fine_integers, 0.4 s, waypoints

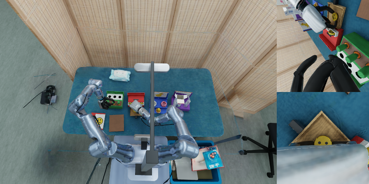R 390 73 17, -13 12 -98, 68 73 0, 34, tips -8 96 117, -25 122 142, -25 80 84, -39 82 69, -57 80 62. L 388 244 173, 44 -78 -45, -4 48 -87, 26, tips 26 94 114, 56 115 139, 46 80 85, 53 84 62, 67 80 48. Camera -134 30 1366, 47 1 -88, 3 -100 0
38966,7280,1711,-10952,-27680,-913,3418,-847,9567,11665,-2500,12242,14173,-2461,8021,8354,-3926,8221,6930,-5668,7977,6160,38794,24357,17279,-3631,23720,-13837,2566,2585,9367,11353,5568,11453,13915,4616,7980,8459,5317,8436,6207,6677,8026,4823

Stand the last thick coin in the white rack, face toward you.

38921,7114,6185,-10920,-27476,-1469,2391,-847,9567,11666,-2500,12240,14173,-2461,8021,8354,-3924,8222,6925,-5667,7977,6159,37828,19031,17476,-3620,23713,-13834,3075,2551,9395,11287,5568,11453,13915,4616,7980,8459,5317,8436,6207,6677,8026,4823
